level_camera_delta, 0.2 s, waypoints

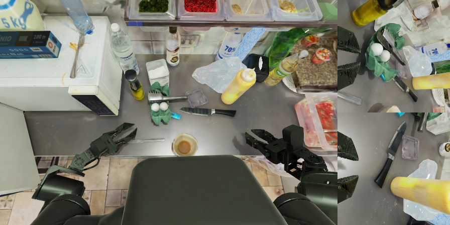R 362 672 136, -26 75 61, 92 0 39, 29. L -151 698 165, 65 44 63, 60 22 -77, 18. Camera 813, 1 95 32, 100 -1 0

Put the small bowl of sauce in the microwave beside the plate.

R503498501501502501501 L561502474496514493505
